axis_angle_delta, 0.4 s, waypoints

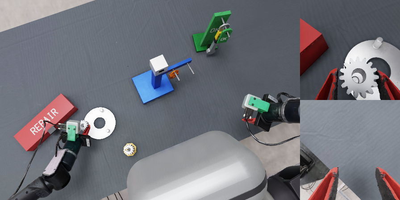R 181 -317 205, 27 26 -93, 69 -73 0, 40. L 387 247 74, 65 -39 -65, -51 -86 0, 42. Camera 204 34 919, 21 -9 -97, -39 -92 0

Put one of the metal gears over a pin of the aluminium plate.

right position: 0.0 0.0 0.0
left position: 0.0 0.1 -0.5; rotation: 0.31 0.94 0.17 0.3; gripper: 0.0
